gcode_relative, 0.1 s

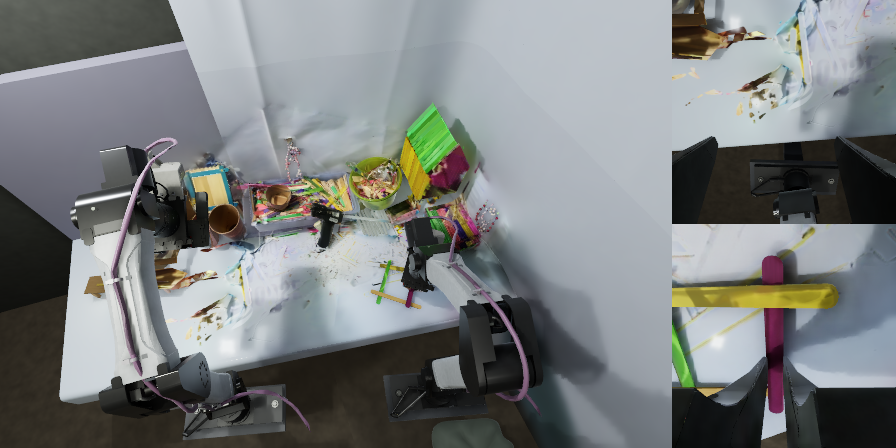R 253 -221 26, 31 -12 -94, -39 -92 -1, 11. L 269 278 302, 46 1 -89, 4 -100 1, 87. Camera -97 0 920, 53 -3 -85, -8 -100 -1

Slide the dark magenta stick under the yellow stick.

T1 G91 G1 X-0.8 Y-0.5 Z-0.5 A0.2 B0.0 C-0.1 S0.0
